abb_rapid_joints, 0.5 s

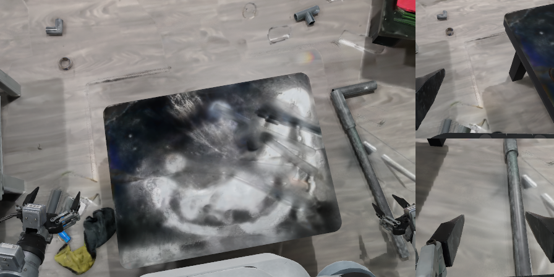R joints -120 62 68 82 25 8 -46, 145 -546 162, 71 16 -69, 21 -98 -1, 67. L joints 120 -72 -72 -135 -25 29 34, 305 329 386, 80 -24 -56, -28 -96 1, 101. Camera 145 -13 1381, 22 -4 -97, -17 -99 0
T_ROB_R: MoveAbsJ [-119.5,61.6,68.4,82.0,25.1,8.1,-46.4], vmax, fine, tool0;
T_ROB_R: g_MoveTo 67.1;
T_ROB_L: MoveAbsJ [119.5,-72.4,-71.9,-134.9,-25.4,28.8,34.0], vmax, fine, tool0;
T_ROB_L: g_MoveTo 101.4;

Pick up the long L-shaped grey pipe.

T_ROB_R: MoveAbsJ [-113.4,55.0,64.4,87.6,23.0,-10.2,-39.4], vmax, fine, tool0;
T_ROB_R: g_MoveTo 66.3;
